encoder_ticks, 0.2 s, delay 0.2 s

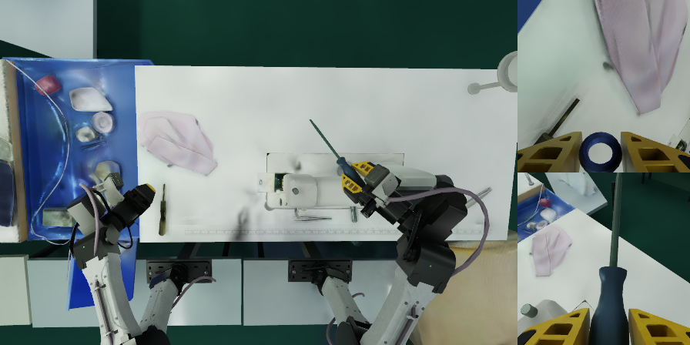R joints -19 87 94 -64 -53 -46, 363 -215 328, 57 66 -49, 73 -68 -8, 25. L joints 28 82 54 -49 30 -17, 282 291 104, 40 -34 -85, 56 -65 52, 23. Camera 451 4 1010, -13 -3 -99, 0 -100 3
1830,3041,3115,1323,1440,1520,25,2371,2985,2659,1492,2386,1858,23

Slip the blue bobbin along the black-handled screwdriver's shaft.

1982,3027,3099,1340,1495,1561,0,2402,2956,2612,1559,2437,1775,13
